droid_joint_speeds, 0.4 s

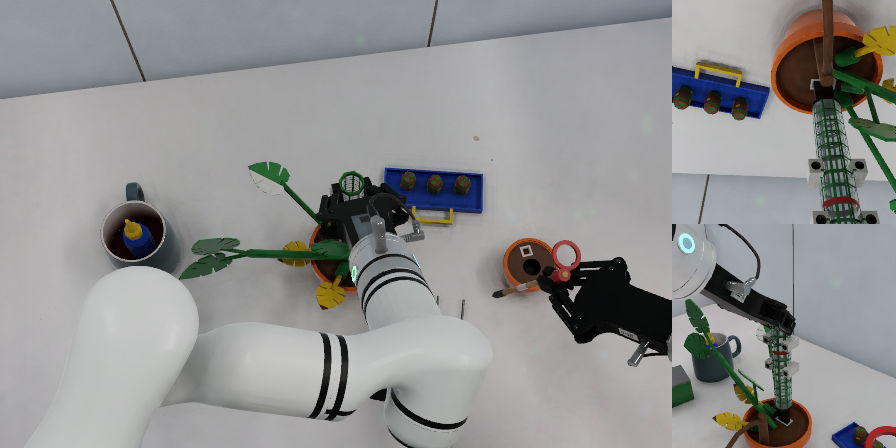R joints -17 87 -88 -104 -79 -56 111, 328 -217 209, 59 64 -50, 73 -68 0, 5. L joints -97 -113 152 76 -37 -90 66, 441 -33 217, 76 7 -65, -10 99 -1, 25. Camera 102 23 1030, 35 -4 -94, -11 -99 0

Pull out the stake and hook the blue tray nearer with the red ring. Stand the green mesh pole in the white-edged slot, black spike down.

[0.00, 0.00, 0.00, 0.00, 0.00, 0.00, 0.00, 1.00, -0.04, -0.02, 0.13, -0.06, -0.05, 0.10, -0.09, 1.00]
